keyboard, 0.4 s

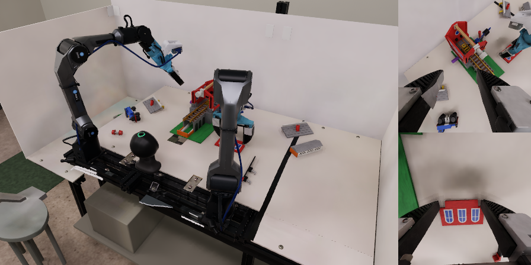R 138 673 936, 6 99 11, 88 0 -48, 93. L -91 489 1113, 53 81 23, 33 6 -94, 70. Camera 840, 0 57 82, 100 0 0

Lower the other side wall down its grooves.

R> d1 f6 w1 L> x1
